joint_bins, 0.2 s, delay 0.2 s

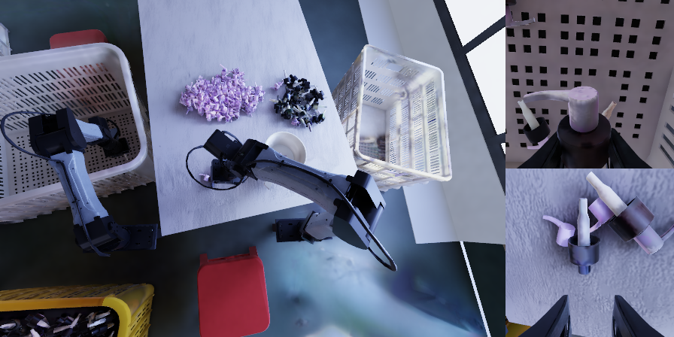R joints 54 97 67 -46 -12 55, 178 -6 496, -3 32 -95, 0 -95 -32, 29. L joints 23 169 96 -12 1 1, 398 475 131, 9 2 -100, 37 -93 1, 29. Camera 29 -15 1157, 26 -15 -95, -4 -99 14

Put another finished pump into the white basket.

128 128 128 128 128 128 78 129 146 153 121 128 128 49
